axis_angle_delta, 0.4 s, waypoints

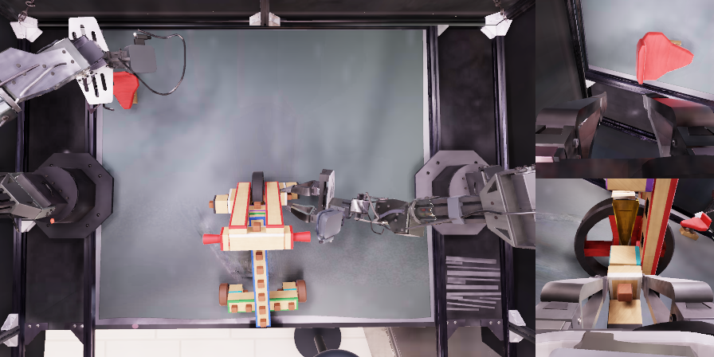R -10 -48 64, 13 94 -32, 91 1 41, 30. L 272 343 149, 32 28 -91, -94 -6 -34, 37. Camera 0 -1 846, 4 -1 -100, -1 -100 1

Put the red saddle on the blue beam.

right position: 0.0 -0.1 -0.5; rotation: -0.94 0.21 -0.25 1.1; gripper: 0.0
left position: -1.0 -1.9 -3.8; rotation: 0.05 -0.02 -1.00 1.6; gripper: 3.6
